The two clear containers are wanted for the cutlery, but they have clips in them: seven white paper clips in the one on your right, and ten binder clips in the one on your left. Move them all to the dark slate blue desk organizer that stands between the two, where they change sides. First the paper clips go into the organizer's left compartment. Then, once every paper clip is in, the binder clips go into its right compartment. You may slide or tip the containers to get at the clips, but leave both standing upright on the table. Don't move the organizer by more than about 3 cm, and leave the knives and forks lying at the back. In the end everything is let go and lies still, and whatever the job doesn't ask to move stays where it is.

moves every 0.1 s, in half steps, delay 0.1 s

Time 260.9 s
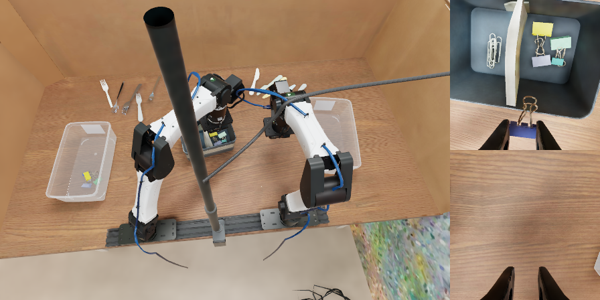C563 R539708367499599517600500509019 L484705372490599511593506537020

L501574576495518512500
L493596553491512514500
L488608533487508514500
L488608520488504511500
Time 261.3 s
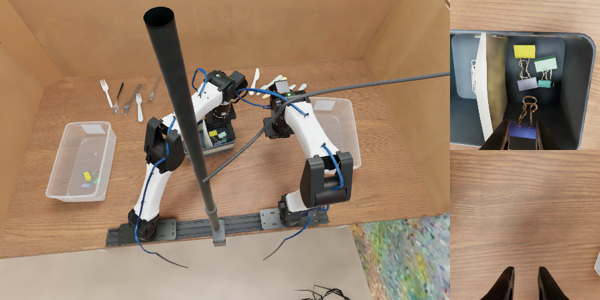C563 R539708367499599517600500509019 L487712381488599512595508530020

L482594509486502512500
L477592503488500511500
L479588504489498510500
L478584500489498510500
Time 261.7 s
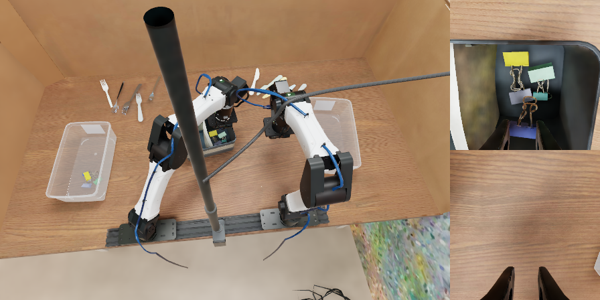C563 R539708367499599517600500509019 L487721383487599510596509528020

L479576502491498509500
L478574500491498509500
L475570499491498509500
L475568499491498509500
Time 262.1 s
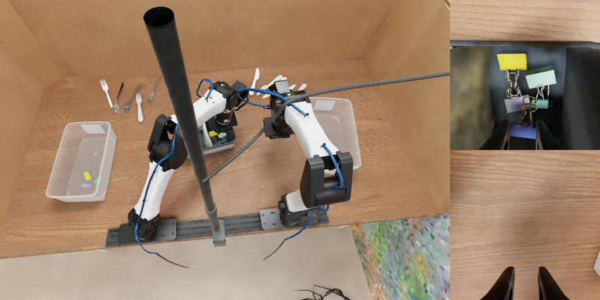C563 R539708367499599517600500509019 L488726383487599511596509528020

L475566499489498510500
L476564501491498509500
L476564501491498509500
L475560499489498510500
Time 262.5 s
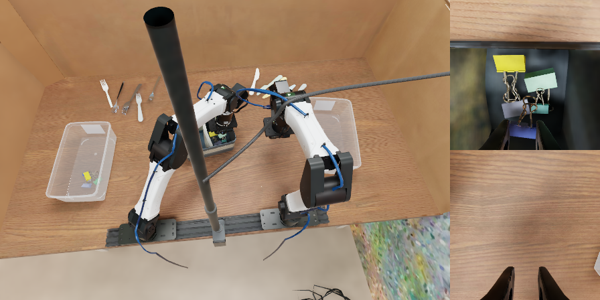C563 R539708367499599517600500509019 L488729383487599511596509528020

L475556499489498510500
L475552499491498509500
L478548500491498509500
L475548499491498509500
